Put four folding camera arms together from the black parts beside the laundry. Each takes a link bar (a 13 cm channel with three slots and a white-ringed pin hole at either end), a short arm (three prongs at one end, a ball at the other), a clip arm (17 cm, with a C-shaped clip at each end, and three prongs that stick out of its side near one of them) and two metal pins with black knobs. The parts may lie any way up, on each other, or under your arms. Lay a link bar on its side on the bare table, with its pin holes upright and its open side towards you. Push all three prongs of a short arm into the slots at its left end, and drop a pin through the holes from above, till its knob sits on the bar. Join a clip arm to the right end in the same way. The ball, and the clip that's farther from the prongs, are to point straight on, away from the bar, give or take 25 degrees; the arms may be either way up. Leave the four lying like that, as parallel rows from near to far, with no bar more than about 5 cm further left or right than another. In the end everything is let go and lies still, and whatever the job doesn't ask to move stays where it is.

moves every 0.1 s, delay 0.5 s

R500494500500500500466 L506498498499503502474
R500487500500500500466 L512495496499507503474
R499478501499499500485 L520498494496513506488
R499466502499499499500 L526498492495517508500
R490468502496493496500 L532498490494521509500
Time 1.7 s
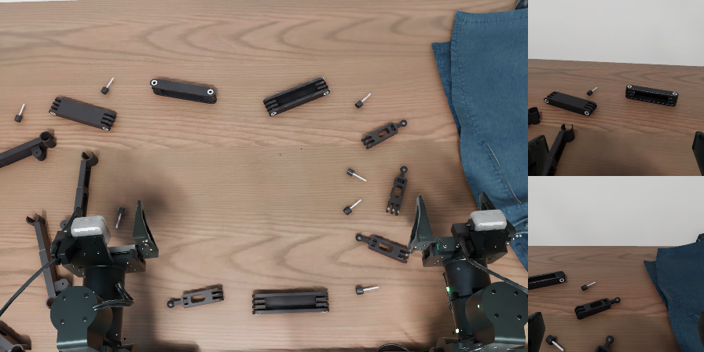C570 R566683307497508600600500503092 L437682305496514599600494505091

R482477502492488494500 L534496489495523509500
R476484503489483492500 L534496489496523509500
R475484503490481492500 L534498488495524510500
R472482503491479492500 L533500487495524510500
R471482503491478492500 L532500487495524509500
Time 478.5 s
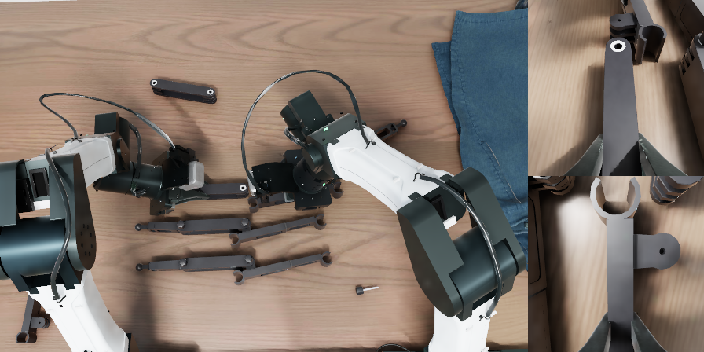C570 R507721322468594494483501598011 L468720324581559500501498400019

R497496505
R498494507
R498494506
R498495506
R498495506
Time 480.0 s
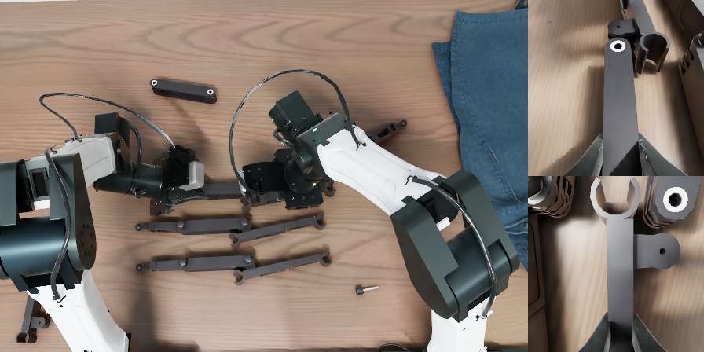C570 R503720322469595495483499598011 L468720324581559500501498400019

R499502500
R499502500
R499503500
R499503500
R499503500
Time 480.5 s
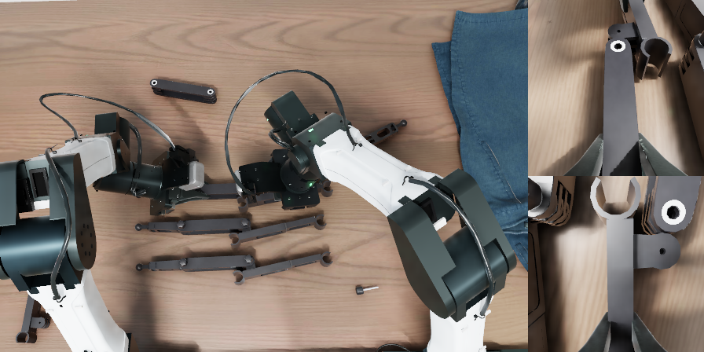C570 R502720322469595495483500598011 L468720324581559500501498400019

R498503500
R498503501
R498503501
R498503501
R498502502
R498502502
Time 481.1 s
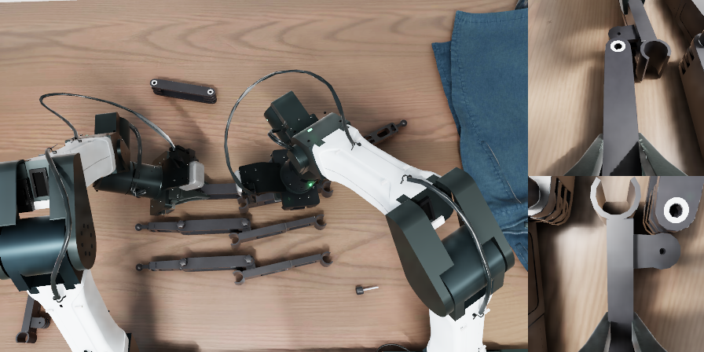C570 R502720322470595494483500598011 L468720324581559500501498400019

R499502501
R499502501
R499502501
R499502500
R500502499
R500502499
R500502499
R501502498
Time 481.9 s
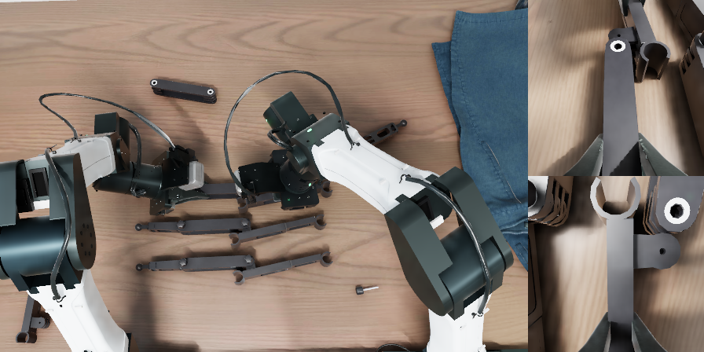C570 R502721322469595495483500598011 L468720324581559500501498400019

R502502497
R501502497
R499499498500500501490
R497496500
R494496500501499501490
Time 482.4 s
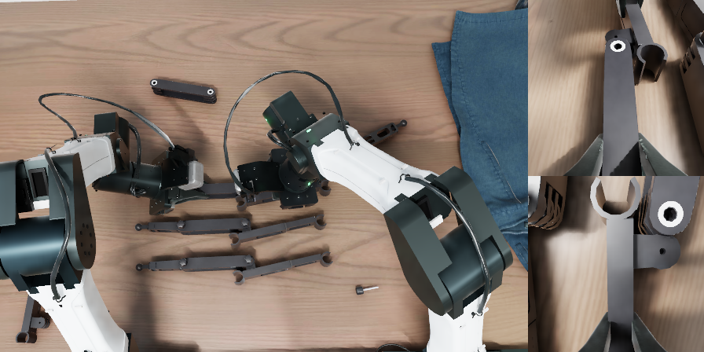C570 R501721323468595496483499598011 L467720324581559500501498400019

R492496500
R489497500501498501490
R489497501501497501490
R490497501
R494497501
R497497500
R498497500
R498497500
R498497500
R499497500
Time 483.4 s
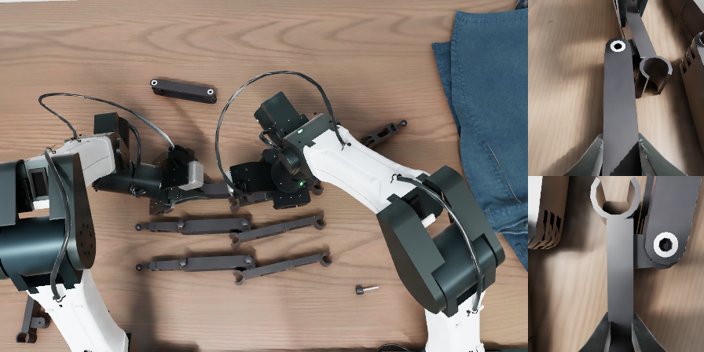C570 R498721323468595495480498598011 L467720324581559500501498400019

R499497500
R499497500
R499497500
R500497501
R500497502
R500497502
R500498502
R500498501
R500498501
R500498501
hold
R502498501
R504499502
R504499501
R503499500
R502499499
R502499499
R503499499
R502499499
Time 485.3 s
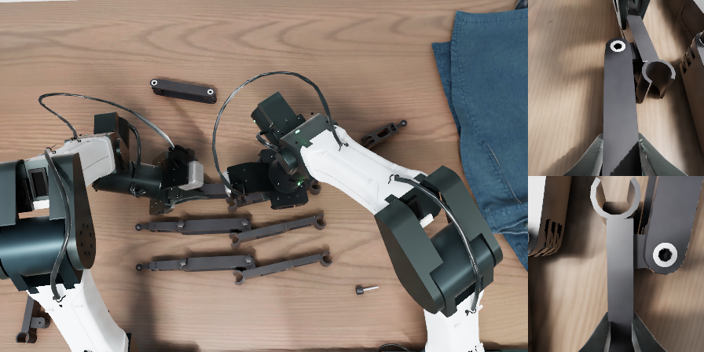C570 R497721323468595495479498598011 L467720324581559500501498400019

R502499499
R502499499
R502499499
R502499499
R502499499
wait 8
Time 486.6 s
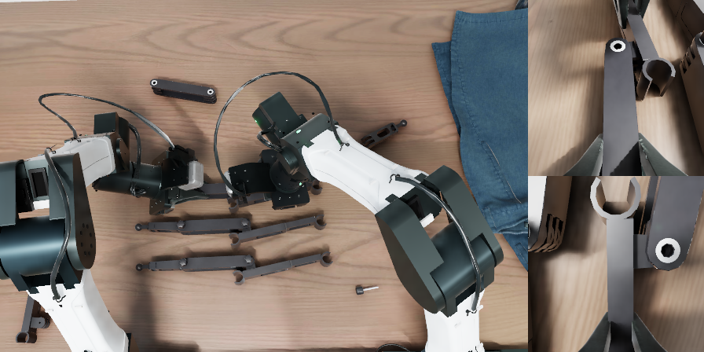C570 R497721323468595495479498598011 L467720324581559500501498400019

hold
R499499500500501500534
R499499500500501500534
R500500500500501500522
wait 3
R498496502501501501500
R497490503
